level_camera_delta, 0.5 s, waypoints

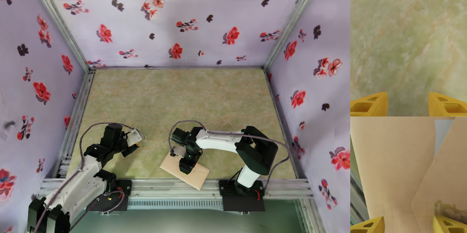R 49 913 248, -15 94 -31, 45 35 82, 38. L -200 856 362, 40 76 51, 53 26 -81, 31. Camera 937, -1 86 50, 100 1 0

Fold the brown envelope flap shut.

R499510503501502501499 L398492575513450462520
